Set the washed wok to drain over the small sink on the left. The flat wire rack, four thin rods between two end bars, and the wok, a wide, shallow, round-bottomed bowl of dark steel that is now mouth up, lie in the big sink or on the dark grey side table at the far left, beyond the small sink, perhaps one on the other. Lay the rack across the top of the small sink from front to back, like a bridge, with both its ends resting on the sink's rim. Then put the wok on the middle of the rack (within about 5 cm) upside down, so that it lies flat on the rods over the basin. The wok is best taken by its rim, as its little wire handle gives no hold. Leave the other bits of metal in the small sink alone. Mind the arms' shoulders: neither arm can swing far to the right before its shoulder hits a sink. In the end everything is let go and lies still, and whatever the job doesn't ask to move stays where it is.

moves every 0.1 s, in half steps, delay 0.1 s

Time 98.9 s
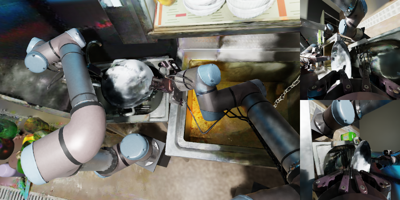C566 R457707344421559518443419513006 L404702358568571480431571516050

L508506498
L508506498
L506504498
L504504499
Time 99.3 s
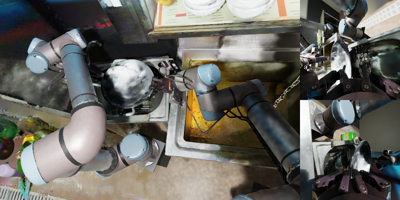C566 R457707344421559518443419513006 L405703357568571480431571516050

L504502499500500500460
L502502499500500500460
L501500498500500500460
hold
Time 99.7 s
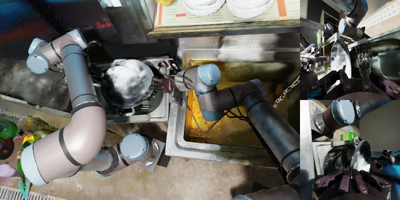C566 R457707344421559518443419513006 L405704357568571480431571516043

L500500500500500500464
L500500500500500500478
L500500500500500500490
L500500500500500500490
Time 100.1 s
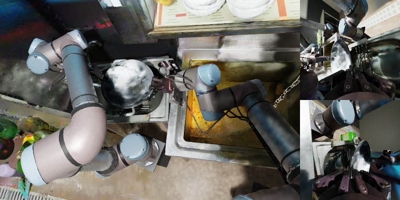C566 R457707344421559518443419513007 L405704357568571480431571516008

L500500500500500500495
L500500500500500500495
L500500500500500500495
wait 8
R500500500500500500540
R500500500500500500540
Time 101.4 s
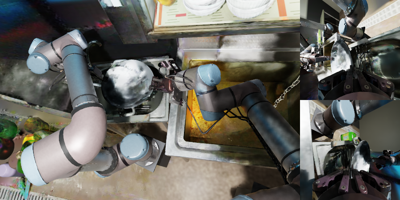C566 R457707344421559518443419513007 L405704357568571480431571516006

R500500500500500500540
R500500500500500500540
R500502500500500500533
R500502500500500500517
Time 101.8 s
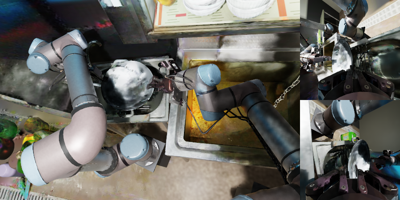C566 R457707344421559518443419513039 L405704357568571480431571516006

hold
hold
hold
hold
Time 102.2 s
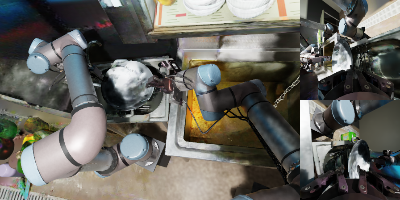C566 R457707345421559518443419513050 L405704357568571480431571516005

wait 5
R508492498
R518484497
R527478494
R533470492
R537468491
R539468490
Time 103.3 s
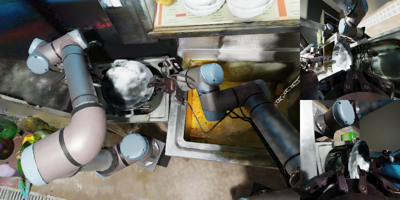C566 R459706344421559518443419513050 L405704357568571480431571516005

R537470491
R537470491 L496496501502504501495
R537470491 L494494502503508503495
R539470490 L490490503504514505495
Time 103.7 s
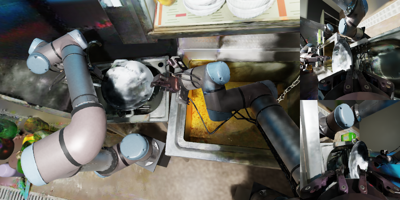C566 R463703343421559518443419513050 L405704357568571480431571516005

R539468490 L489488503504516507495
R539468490 L487486504505518509495
R539468490 L487486504505518509495
R537470491 L489488503504518507495
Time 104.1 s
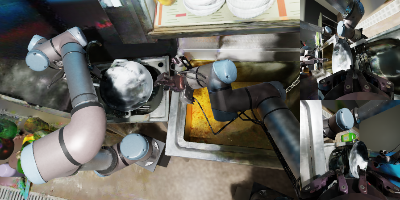C566 R468699342421559518443419513050 L404702357565573478431569521005

R527476492 L483482505507526510495
R517484495 L479476506508534512495
R510490497 L477476507508536514495
R506494498 L473472508511540516495
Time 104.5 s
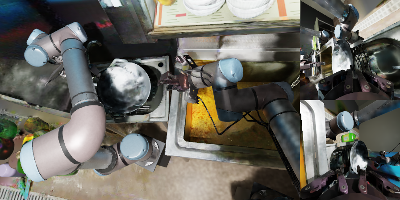C566 R472696341421559518443419513050 L402700358559576473430565531005

R504496499 L471468509513544517495
R501496498 L473470508511540516495
L473468508513542515495
L471468509513544517495
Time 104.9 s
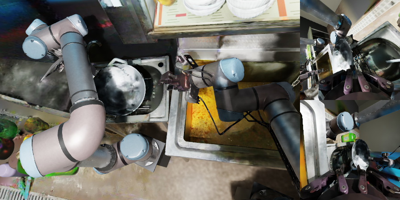C566 R472696341421559518443419513050 L399696359549581468433558546005

L475472507513540515495
L473470508515544514495
L471468507517546516495
L475470506517540514495
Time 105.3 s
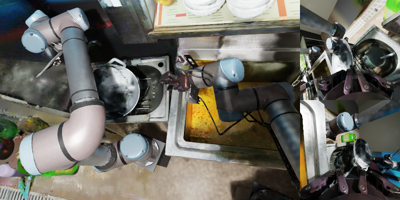C566 R472695341421559518443419513050 L396693360538586465439552560005

L473468506519542513495
L471468507519544515495
L475472507518540511495
L473470508520542513495
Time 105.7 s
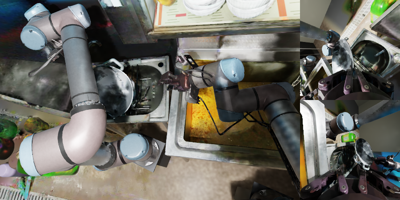C566 R472695341421559518443419513050 L393690360528589465447545572005

L471468509522546512495
L475472507520538511495
L473470508522542510495
L471468509524546512495
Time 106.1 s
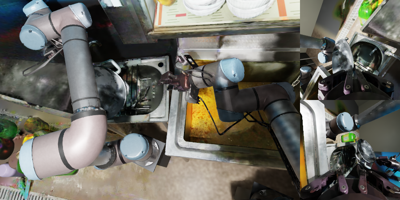C566 R472695341421559518443419513050 L390686361517593469459536584005

L477474507521538508495
L475472507523542508495
L473472506527546507495
L471470507531550505495
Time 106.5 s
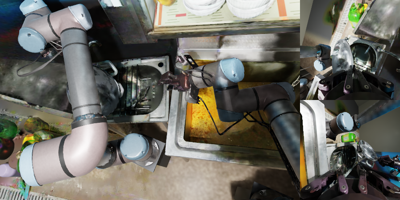C566 R472695341421559518443419513050 L387683362509596475473526593005

L469468507533556505495
L469466507537558504495
L469466507536558502495
L469468507537558499495
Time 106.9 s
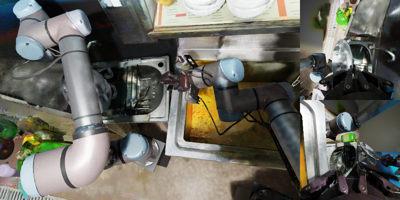C566 R472696341421559518443419513050 L383679363503599488496512599005

L471468507539558499495
L473470506540558494495
L473472506539558492495
L475474506541558490495
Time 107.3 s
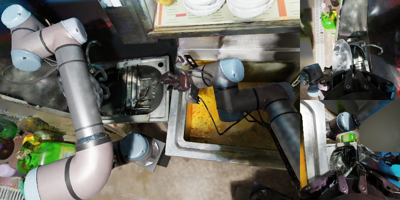C566 R472696341421559518443419513050 L380675364503600504520496598005

L476474505540558488495
L478476502539556484495
L478478502539556482495
L480480502538554480495
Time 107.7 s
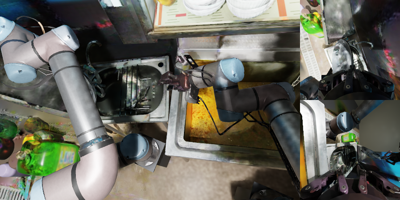C566 R472696341421559518443419513050 L377672364512598518542479588005

L480484504537554478495
L482486503536554475495
L484486503536554473495
L486490502535554469495
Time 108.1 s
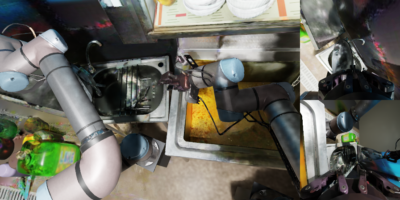C566 R472696341421559518443419513050 L375670364526592528558462572005

L488492502534552467495
L490496501533550463495
L492500500532550461495
L494506500530548460495
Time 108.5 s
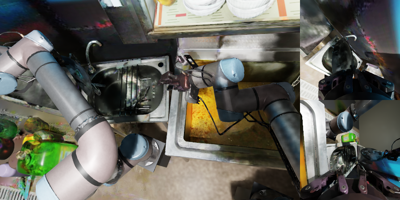C566 R472696341421559518443419513050 L374670364545583532565445551005

L496510499527548458495
L499514498526546455495
L503520497524546453495
L507526496521544450495
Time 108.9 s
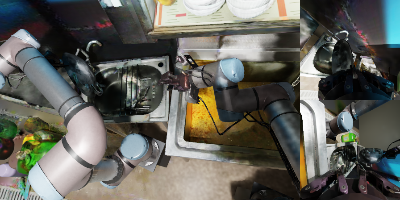C566 R472696341421559518443419513050 L374671364565570529563429531005

L509532495520542448495
L507526496515532460495
L510530497512526463495
L511532497510524464495
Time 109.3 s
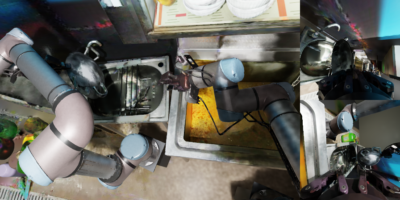C566 R472696341421559518443419513050 L375674363582553521551415515005

L513536496508522464495
L515538495506522465495
L516540497507520467495
L518542497505518467495
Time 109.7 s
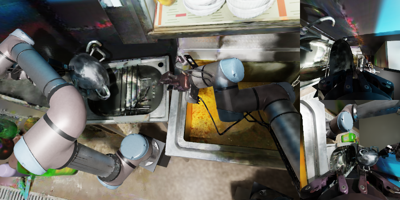C566 R472696341421559518443419513050 L377679362591540514539408507006

L518542499505516469495
L514534498503512476495
L516536497501510477495
L516536497502508479495
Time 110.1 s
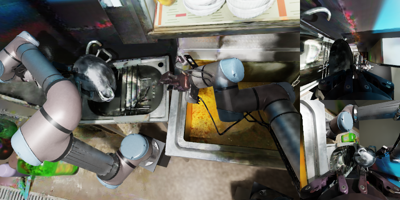C566 R472696341421559518443419513050 L379683362596528508528404503006

L518540497501508477495
L518542499501508477495
L520544498501508477495
L518540499500508479495
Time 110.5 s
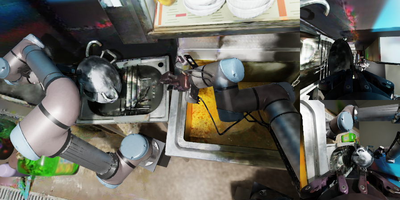C566 R472696341421559518443419513050 L381688362598519505519402501006

L520540498500506479495
L520540498500506479495
L520542496501504481495
L520544498501504481495
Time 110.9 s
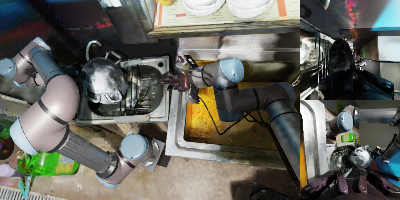C566 R472696341421559518443419513050 L384692362599510502510401500006

L520544498499502482495
L522544498499502482495
L522544498499502482495
L520540498499502484495
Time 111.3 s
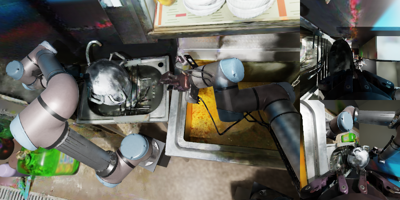C566 R472696341421559518443419513050 L386697362600504501504400500006

L518540497499502484495
L518536497500502485495
L516534497500502485495
L516532497500502487495
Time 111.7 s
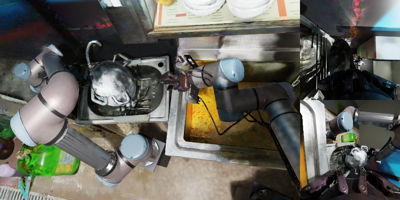C566 R472696341421559518443419513050 L388702361600496501496400500006

L515530500501500489495
L512528498499500490495
L512524498499500490495
L510522499500500492495
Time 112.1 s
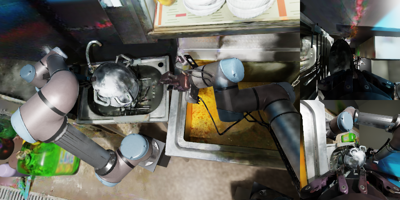C566 R472696341421559518443419513050 L390706361600492500492400500006

L510520499500500492495
L508518500500500494495
L508516500500500494495
L508516498
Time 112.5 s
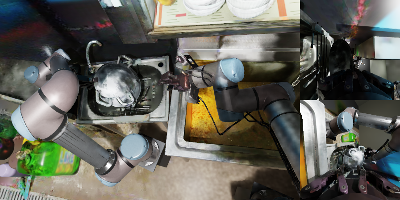C566 R472696341421559518443419513050 L391708361599489500489401500006

L506514498498500494495
L506512498
L506512498
L506510498499502496495
